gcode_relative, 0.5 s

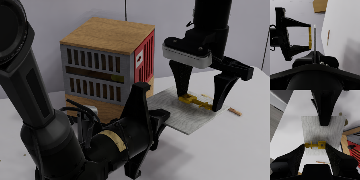R 303 -196 141, -7 11 -99, 86 51 0, 65. L 289 -119 128, 56 -82 -12, -7 10 -99, 4. Camera -233 103 509, 82 -27 -50, -32 -95 0

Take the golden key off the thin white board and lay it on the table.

T1 G91 G1 X11.7 Y-5.4 Z15.7 A0.1 B-1.8 C-15.3 S60.0
T2 G91 G1 X-1.3 Y0.8 Z3.2 A0.0 B0.0 C0.0 S0.0
